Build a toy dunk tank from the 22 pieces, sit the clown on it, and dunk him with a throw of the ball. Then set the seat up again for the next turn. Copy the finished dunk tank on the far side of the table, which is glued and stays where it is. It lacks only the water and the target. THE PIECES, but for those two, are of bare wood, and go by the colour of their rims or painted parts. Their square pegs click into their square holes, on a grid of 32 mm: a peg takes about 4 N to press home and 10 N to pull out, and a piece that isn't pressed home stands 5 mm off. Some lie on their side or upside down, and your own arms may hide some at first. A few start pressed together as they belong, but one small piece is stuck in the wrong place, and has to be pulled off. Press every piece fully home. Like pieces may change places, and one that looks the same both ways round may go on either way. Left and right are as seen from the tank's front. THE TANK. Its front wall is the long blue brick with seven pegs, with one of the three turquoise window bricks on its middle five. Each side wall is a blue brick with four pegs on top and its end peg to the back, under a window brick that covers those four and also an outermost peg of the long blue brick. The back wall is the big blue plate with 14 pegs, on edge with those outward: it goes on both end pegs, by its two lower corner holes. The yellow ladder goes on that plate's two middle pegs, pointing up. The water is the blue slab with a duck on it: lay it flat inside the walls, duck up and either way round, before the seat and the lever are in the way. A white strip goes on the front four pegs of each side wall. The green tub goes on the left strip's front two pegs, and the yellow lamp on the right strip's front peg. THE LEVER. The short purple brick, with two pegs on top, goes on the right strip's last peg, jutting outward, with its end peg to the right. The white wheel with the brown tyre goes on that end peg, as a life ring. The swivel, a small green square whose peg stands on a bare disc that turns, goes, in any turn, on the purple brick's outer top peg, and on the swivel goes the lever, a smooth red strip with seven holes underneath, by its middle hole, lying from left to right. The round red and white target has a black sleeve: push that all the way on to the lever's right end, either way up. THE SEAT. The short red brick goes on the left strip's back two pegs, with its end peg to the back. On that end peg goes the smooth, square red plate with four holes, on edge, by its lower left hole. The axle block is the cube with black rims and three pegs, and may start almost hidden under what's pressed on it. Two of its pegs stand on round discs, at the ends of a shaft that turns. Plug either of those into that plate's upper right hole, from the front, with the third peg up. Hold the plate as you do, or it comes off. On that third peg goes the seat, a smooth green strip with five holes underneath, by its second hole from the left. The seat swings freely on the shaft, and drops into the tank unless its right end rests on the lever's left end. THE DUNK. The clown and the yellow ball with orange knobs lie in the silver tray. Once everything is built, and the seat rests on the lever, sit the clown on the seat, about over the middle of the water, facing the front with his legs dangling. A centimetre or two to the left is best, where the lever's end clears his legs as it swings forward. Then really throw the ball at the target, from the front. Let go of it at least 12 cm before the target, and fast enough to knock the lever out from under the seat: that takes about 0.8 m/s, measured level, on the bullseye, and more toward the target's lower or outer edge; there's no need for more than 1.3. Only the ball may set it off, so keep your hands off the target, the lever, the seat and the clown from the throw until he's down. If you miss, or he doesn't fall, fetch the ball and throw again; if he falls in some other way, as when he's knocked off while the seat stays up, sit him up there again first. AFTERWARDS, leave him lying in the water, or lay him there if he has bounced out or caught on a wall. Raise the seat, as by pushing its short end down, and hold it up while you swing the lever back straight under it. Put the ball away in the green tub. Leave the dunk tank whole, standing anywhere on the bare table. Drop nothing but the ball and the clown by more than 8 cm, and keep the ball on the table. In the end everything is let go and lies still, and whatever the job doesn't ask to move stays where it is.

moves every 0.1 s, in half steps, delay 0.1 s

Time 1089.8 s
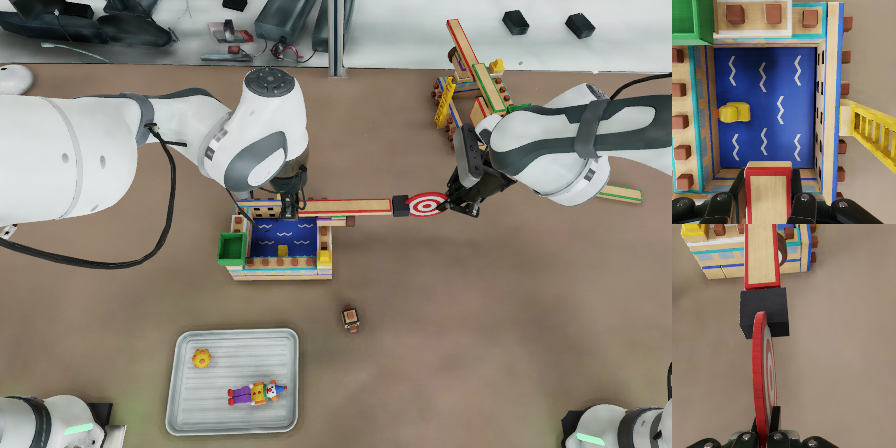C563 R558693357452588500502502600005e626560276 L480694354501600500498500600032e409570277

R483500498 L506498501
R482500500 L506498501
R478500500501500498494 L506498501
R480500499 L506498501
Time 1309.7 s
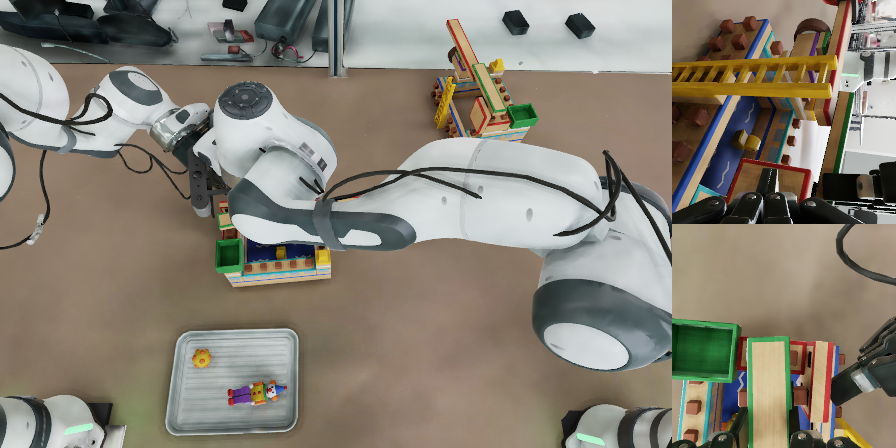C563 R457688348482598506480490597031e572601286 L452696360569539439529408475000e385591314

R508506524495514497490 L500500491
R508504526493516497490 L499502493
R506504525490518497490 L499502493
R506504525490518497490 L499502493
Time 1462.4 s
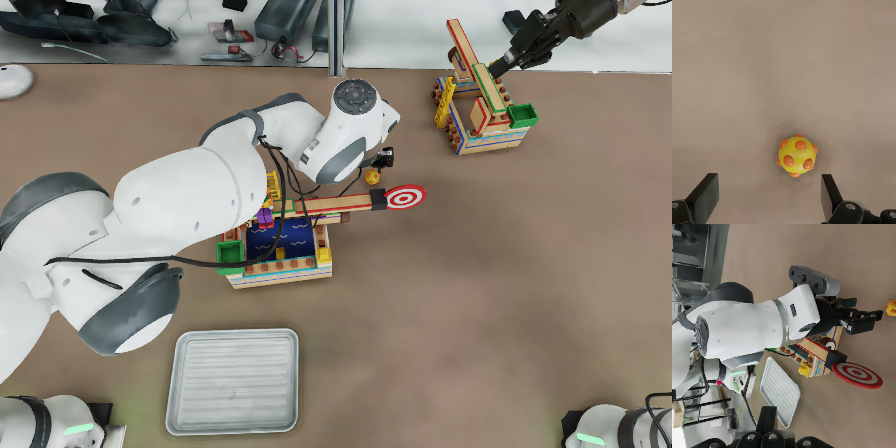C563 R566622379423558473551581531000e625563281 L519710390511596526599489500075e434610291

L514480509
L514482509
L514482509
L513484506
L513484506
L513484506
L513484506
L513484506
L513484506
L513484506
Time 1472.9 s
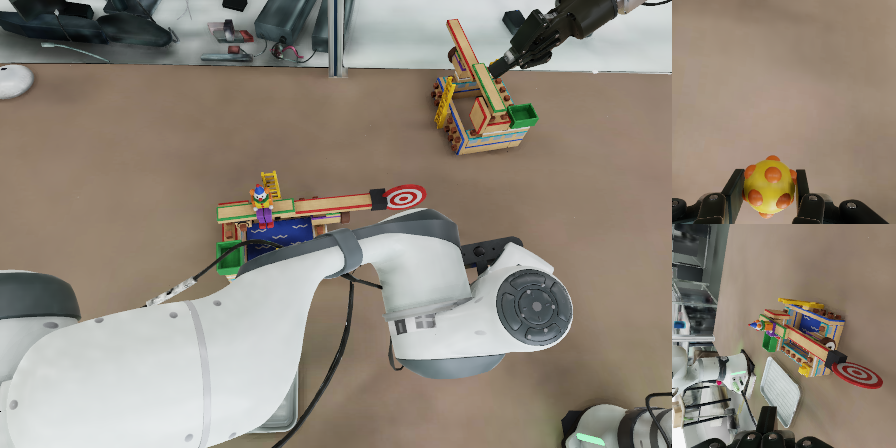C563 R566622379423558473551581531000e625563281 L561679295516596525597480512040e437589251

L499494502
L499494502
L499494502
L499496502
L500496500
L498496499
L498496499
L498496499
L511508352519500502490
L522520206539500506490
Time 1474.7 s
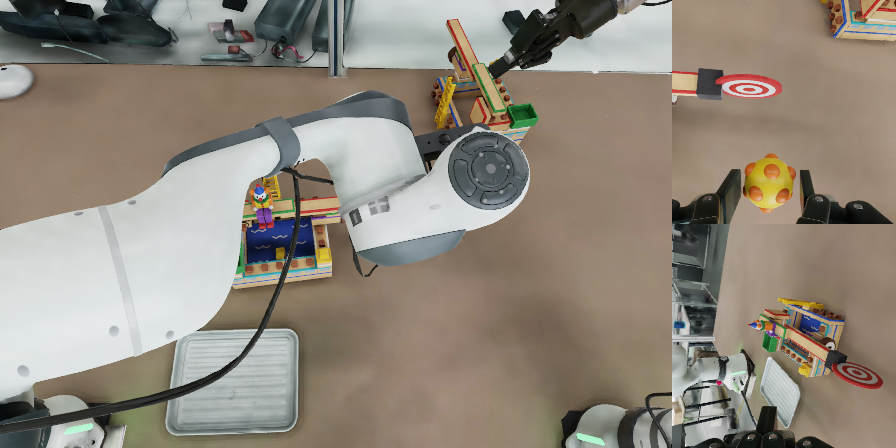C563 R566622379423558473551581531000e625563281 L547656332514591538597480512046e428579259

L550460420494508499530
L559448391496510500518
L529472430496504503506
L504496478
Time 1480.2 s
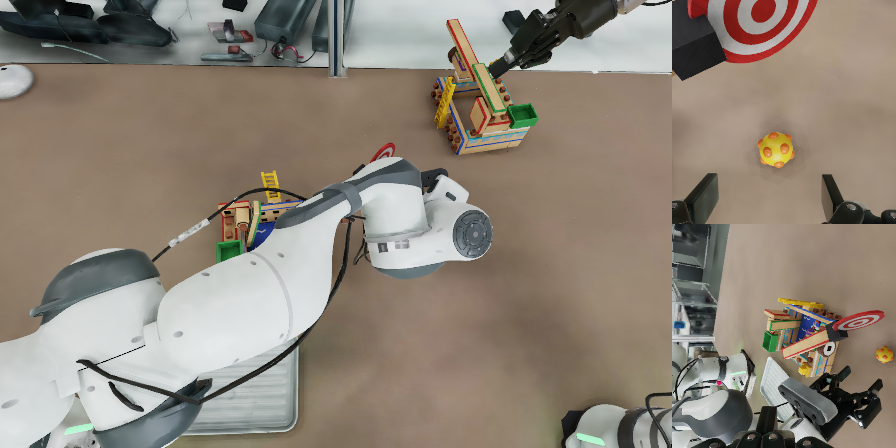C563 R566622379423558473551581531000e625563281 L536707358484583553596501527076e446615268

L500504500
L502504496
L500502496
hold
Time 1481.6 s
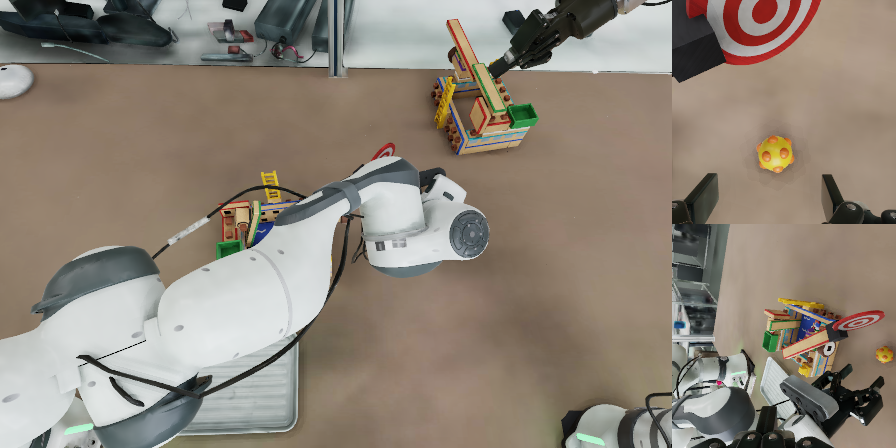C563 R566622379423558473551581531000e625563281 L536708359485583553596500527076e446615269

L499496497
L496522513
L493542523
L494544526
L494552531
L499548530
L504542529
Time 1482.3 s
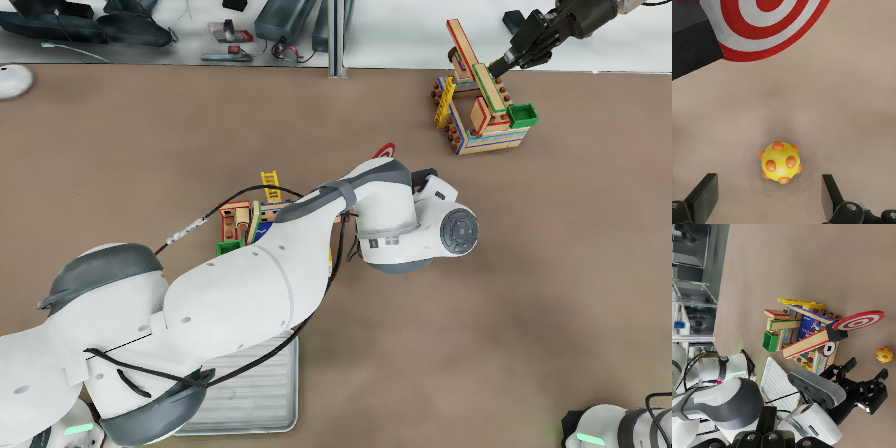C563 R566622379423558473551581531000e625563281 L533714362484583553596501528076e446618271

L508536524
L514528522
L515522519
L515520519
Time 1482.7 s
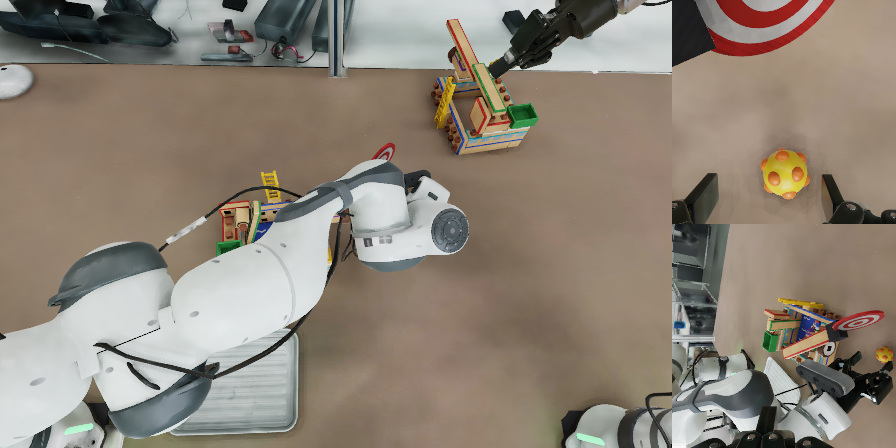C563 R566622379423558473551581531000e625563281 L531719365484583553596501528076e446621272

L515520519
L515520519
L515522519
L516518517
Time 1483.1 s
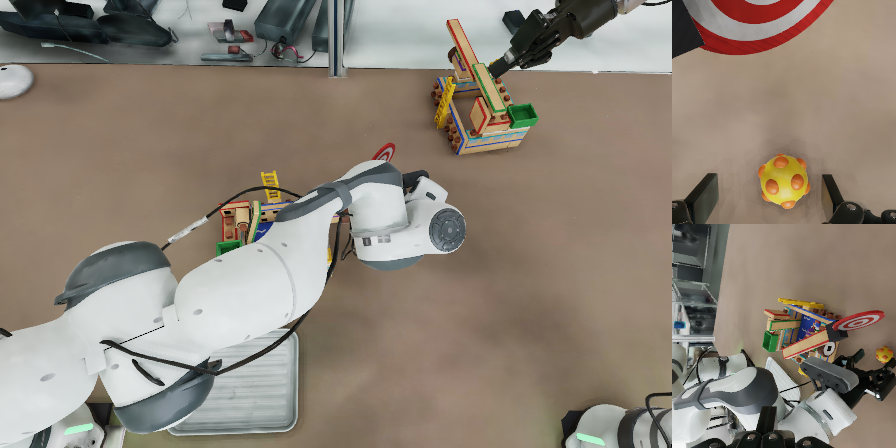C563 R566622379423558473551581531000e625563281 L531721366484583553596501528076e446623274

L516512512
L518508509
L517506506
L517504506
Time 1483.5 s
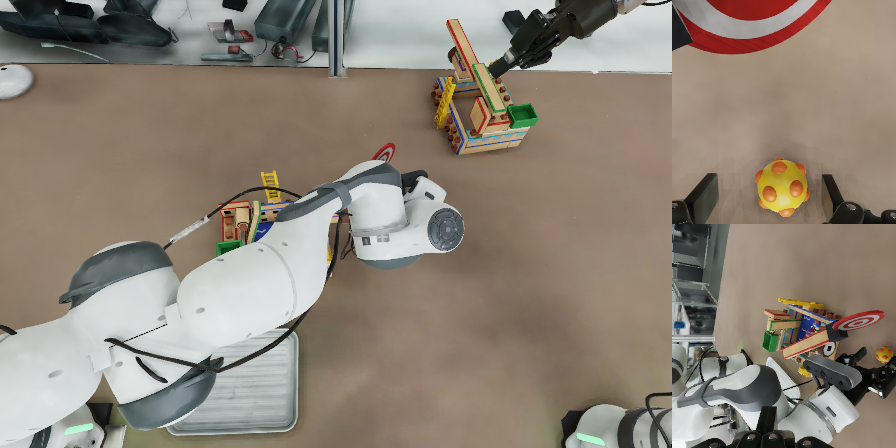C563 R566622379423558473551581531000e625563281 L531722367484583553596501528076e446625274

L515504505
L515506505
L514506507
L514506507
L514506507
L514506507
L515506505
L515504505
L514498502
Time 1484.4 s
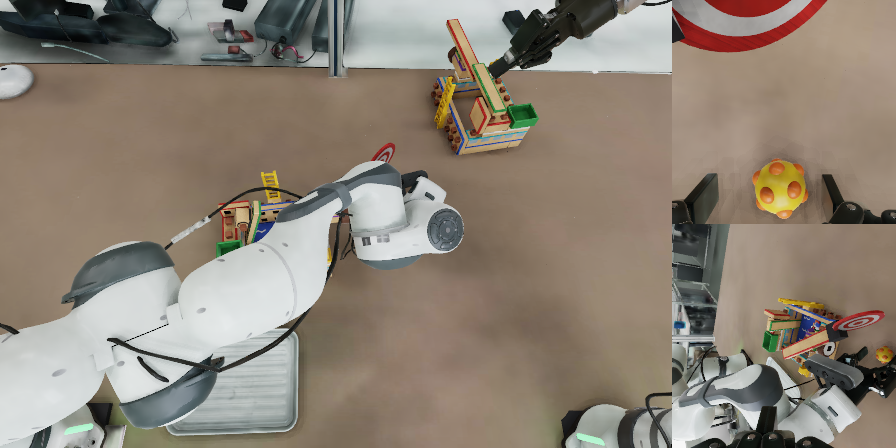C563 R566622379423558473551581531000e625563281 L531723368484583553596501528076e446626275

L515494501
L513490500
L513488500
L512488499
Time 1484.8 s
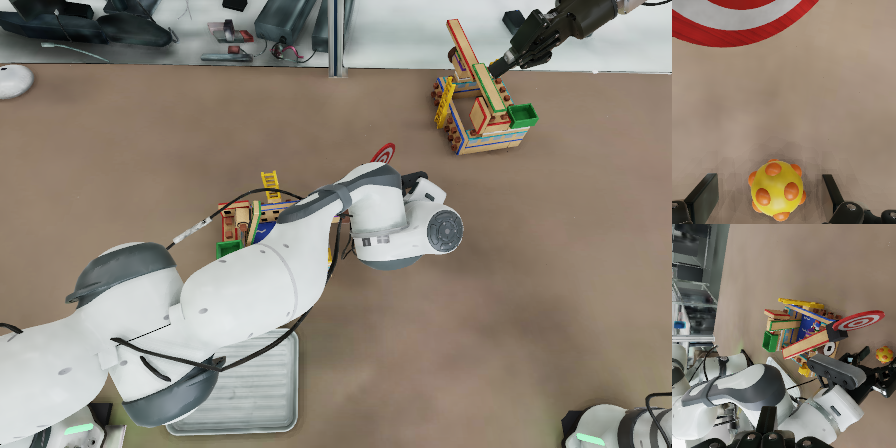C563 R566622379423558473551581531000e625563281 L532724368484583554596500528076e446627275

L512490499
L512490499
L510490498
L510490498
L510490498
L510490498
L510490498
L510492498
L505496498
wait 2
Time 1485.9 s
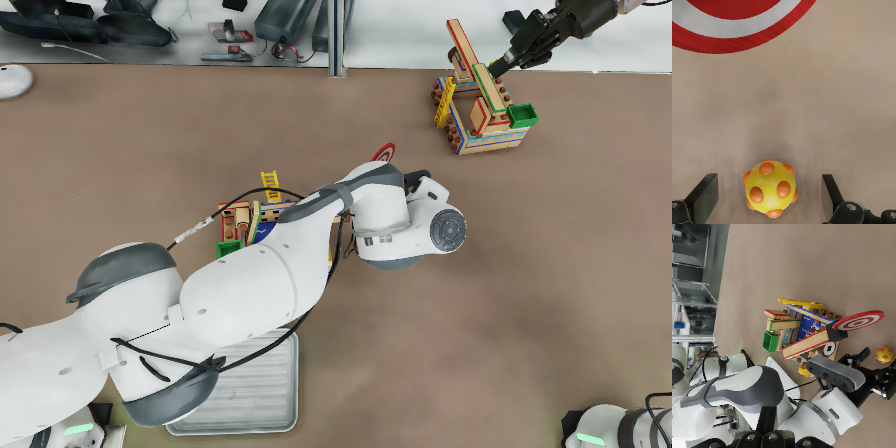C563 R566622379423558473551581531000e625563281 L533722368485583554596500528076e446627275

hold
hold
hold
hold
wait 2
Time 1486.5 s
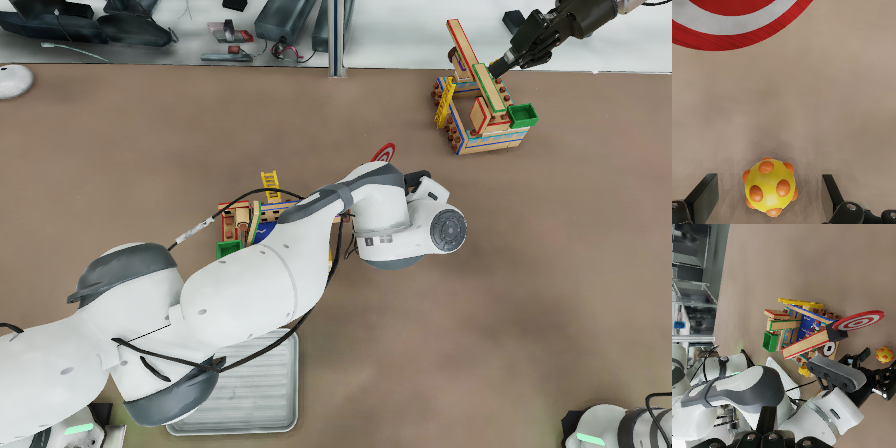C563 R566622379423558473551581531000e625563281 L533723368485583553596500527076e446628275

hold
L498500504502502501500
L500500504
L500500504
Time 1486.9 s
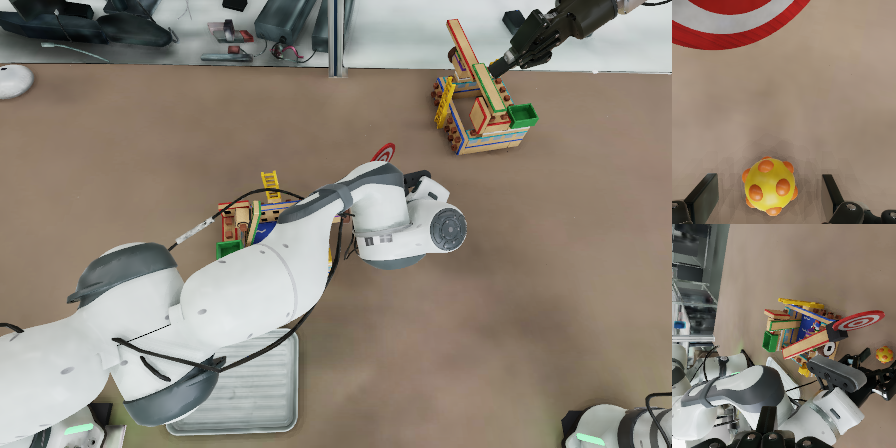C563 R566622379423558473551581531000e625563281 L533723368485583553596500527076e446628275

L500498504
L500498504
L500498504
L500498504
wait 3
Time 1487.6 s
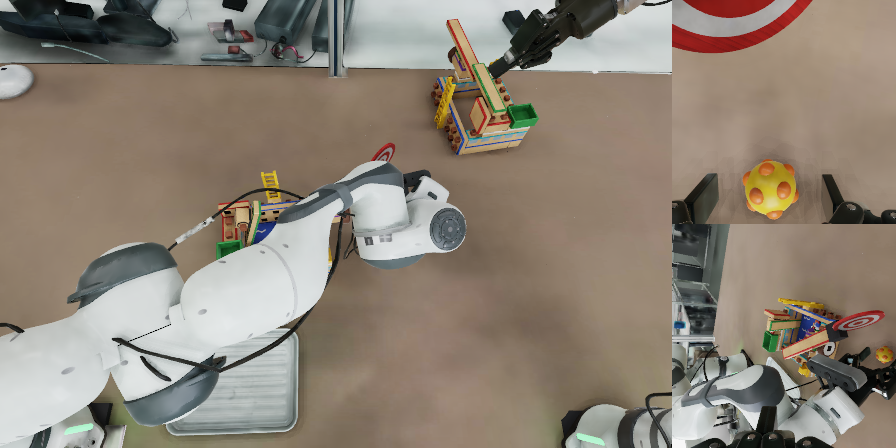C563 R566622379423558473551581531000e625563281 L533723368484583553596501527076e446628275

hold
hold
hold
hold
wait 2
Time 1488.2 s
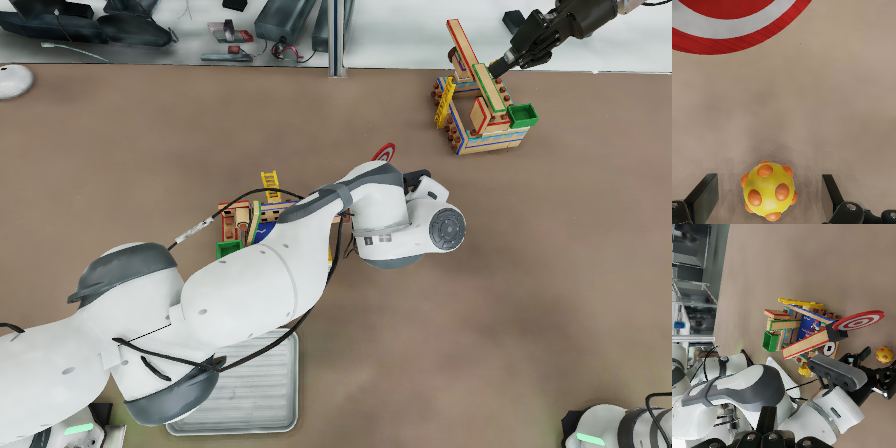C563 R566622379423558473551581531000e625563281 L533723369485583554596500527076e446628275

hold
L499498497502500501460
L499498497502500501460
L499500497502500501460
L498500499502500501460
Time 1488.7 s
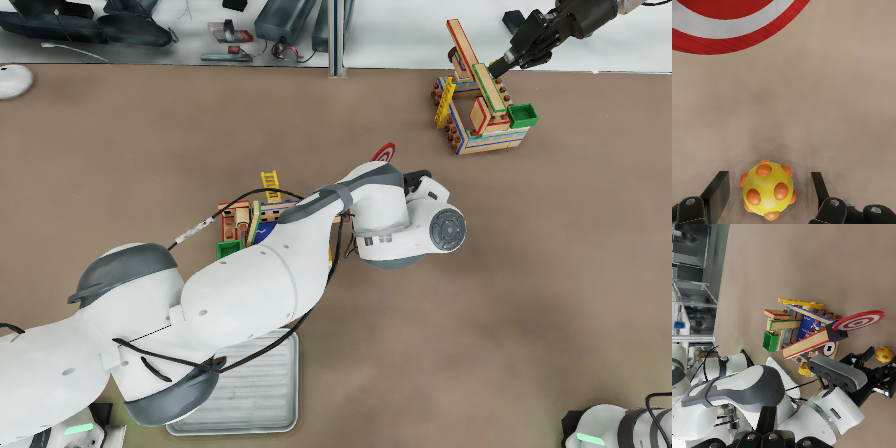C563 R566622379423558473551581531000e625563281 L533723368485583554596500526054e446628275

L497500501502498501460
L496500500500498500461
L497500501500498500461
L497500501500498500461
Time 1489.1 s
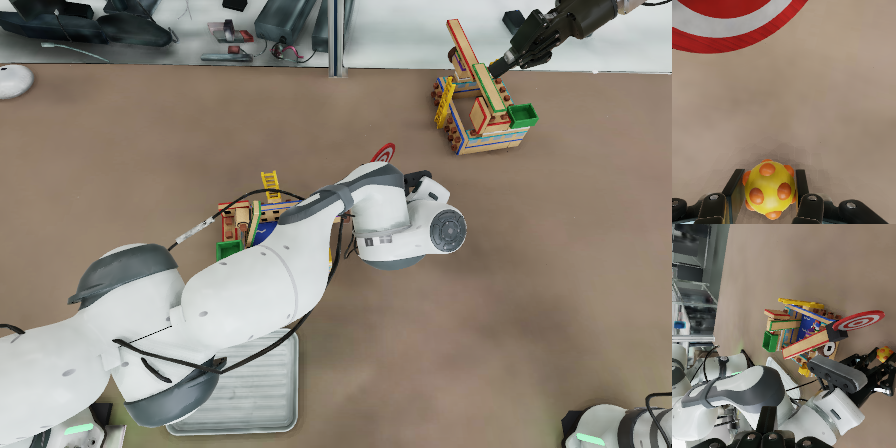C563 R566622379423558473551581531000e625563281 L533723368485583554597500526040e446628275

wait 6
L499478488
L503454475
L509412453
L511374432
L491340427495506506490
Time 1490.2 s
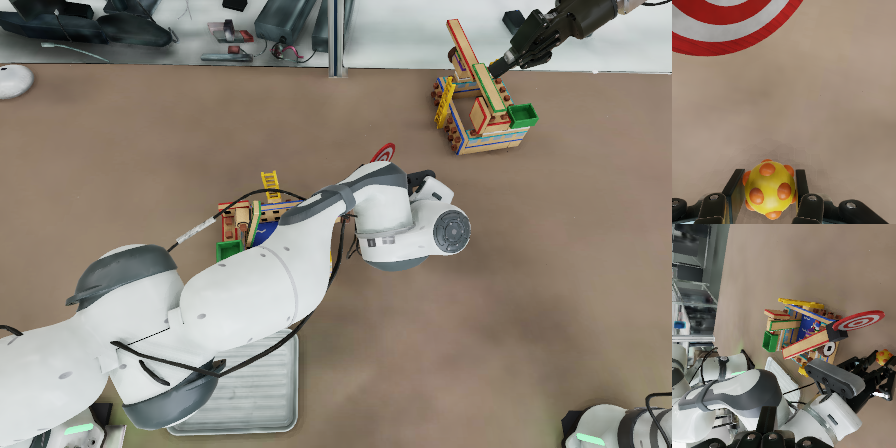C563 R566622379423558473551581531000e625563281 L536719366486583555597499525040e446625274

L465322430487516514490
L428326438476536522490
L400334445468550529490
L371374440462562533490
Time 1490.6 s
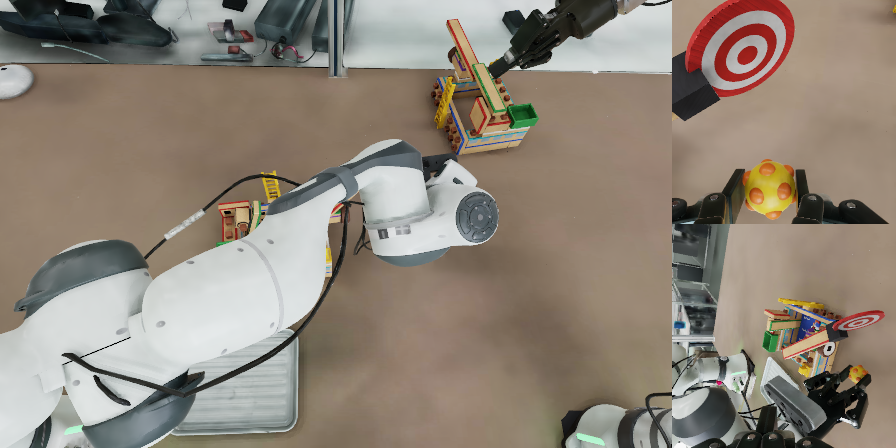C563 R566622379423558473551581531000e625563281 L536694360487584553599505516040e443608269

L355412428458570533490
L345452416457574528490
L342476413459578525490
L342490408460582518490
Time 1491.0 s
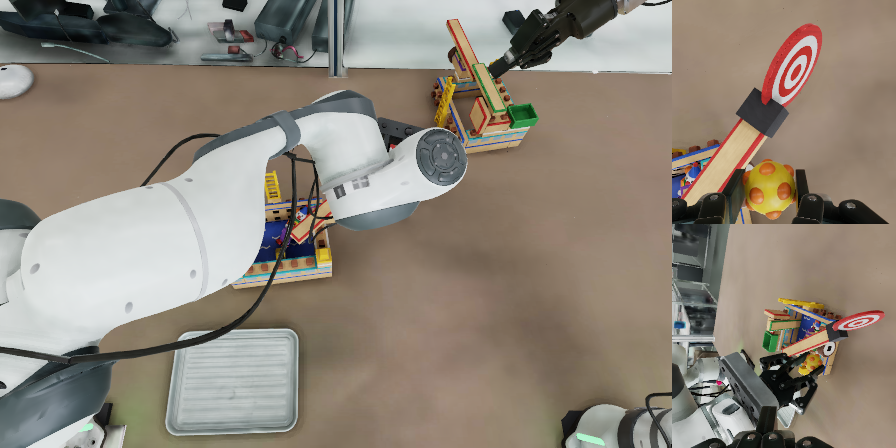C563 R566622379423558473551581531000e625563281 L519680357487591540596521482040e431585268

L340494408461584517490
L341492406463586511490
L345490403463586509490
L344488400463586502490
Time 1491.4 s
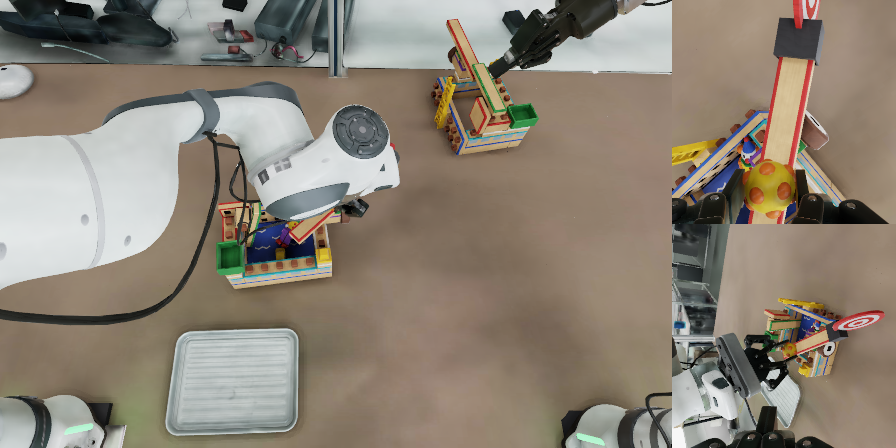C563 R566622379423558473551581531000e625563281 L496681351489596526578525442040e414570268

L345486399464586501490
L340484399467582495490
L336484399468580493490
L344484400474572490490
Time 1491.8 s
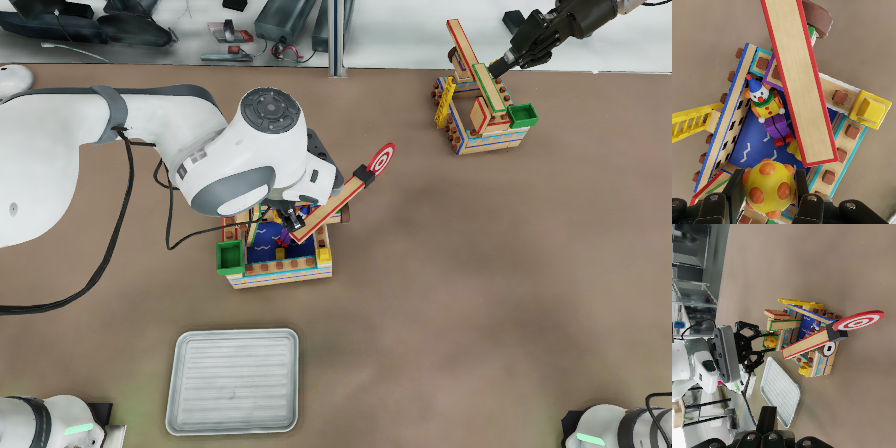C563 R566622379423558473551581531000e625563281 L473682343493599511547513413040e397561266

L351486404479562488490
L387504417486546489490
L419520428492532489490
L460530445496520489490
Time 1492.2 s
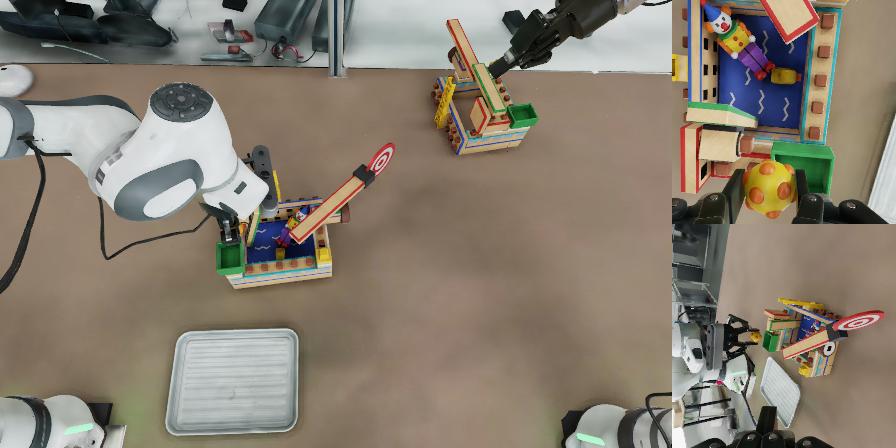C563 R566622379423558473551581531000e625563281 L451683335496600501521502402040e383555261

L486534455498512490490
L500520467499508493490
L504508473499508493490
L507500477501508494490
